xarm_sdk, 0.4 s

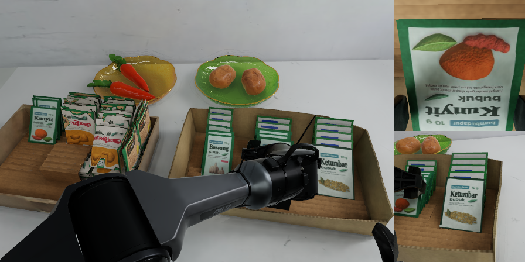R 178 -280 140, 96 7 -27, 5 -100 -8, 100. L 394 -138 55, 72 -13 -68, 19 98 1, 75. Camera 6 22 530, 70 1 -72, -1 -100 -2
right.set_servo_cartesian([178.2, -280.3, 140.3, -164.0, -73.9, -12.6])
right.set_gripper_position(850)
left.set_servo_cartesian([394.2, -138.2, 54.8, 179.5, 47.4, 168.9])
left.set_gripper_position(642)

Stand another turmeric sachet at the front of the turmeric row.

right.set_servo_cartesian([178.2, -280.4, 140.4, -164.2, -73.9, -12.4])
left.set_servo_cartesian([396.6, -137.4, 54.9, 180.5, 47.4, 169.8])
left.set_gripper_position(601)
